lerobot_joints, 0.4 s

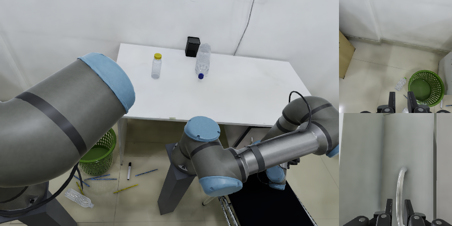R joints -180 -165 -100 -55 218 -50, 83 -940 640, 78 -48 39, 39 -9 -91, 18. L joints -46 -53 -110 -86 72 42, 366 359 1141, 48 1 -88, -1 -100 -1, 19. Camera -332 0 1478, 58 -29 -76, -28 -95 15
{"right_j1.pos": -179.7, "right_j2.pos": -164.8, "right_j3.pos": -100.0, "right_j4.pos": -54.5, "right_j5.pos": 218.1, "right_j6.pos": -49.5, "right_grip.pos": 20, "left_j1.pos": -45.7, "left_j2.pos": -52.8, "left_j3.pos": -110.3, "left_j4.pos": -86.1, "left_j5.pos": 72.5, "left_j6.pos": 41.5, "left_grip.pos": 21}

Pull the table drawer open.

{"right_j1.pos": -177.1, "right_j2.pos": -163.2, "right_j3.pos": -99.6, "right_j4.pos": -58.4, "right_j5.pos": 220.0, "right_j6.pos": -52.1, "right_grip.pos": 20, "left_j1.pos": -45.7, "left_j2.pos": -52.8, "left_j3.pos": -110.3, "left_j4.pos": -86.1, "left_j5.pos": 72.5, "left_j6.pos": 41.5, "left_grip.pos": 20}
